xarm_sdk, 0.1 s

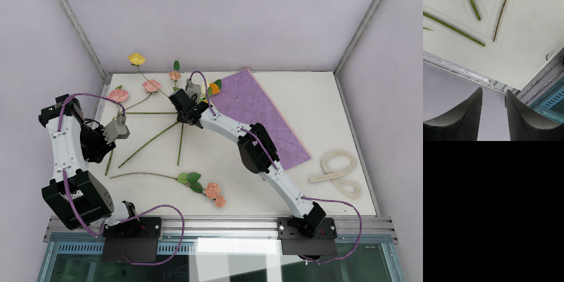R 460 149 48, 69 22 -69, 0 95 31, 4. L 201 407 183, 10 -15 -98, -88 -48 -2, 27. Camera -172 7 950, 49 2 -87, 1 -100 -2
right.set_servo_cartesian([459.9, 149.2, 47.8, 155.7, 41.2, 163.5])
right.set_gripper_position(39)
left.set_servo_cartesian([200.6, 407.2, 183.2, -179.0, -10.1, -61.6])
left.set_gripper_position(268)

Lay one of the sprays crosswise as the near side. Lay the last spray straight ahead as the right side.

right.set_servo_cartesian([453.7, 148.3, 26.1, 157.5, 39.2, 165.7])
right.set_gripper_position(0)
left.set_servo_cartesian([201.8, 407.3, 187.3, -180.0, -9.8, -60.5])
left.set_gripper_position(273)
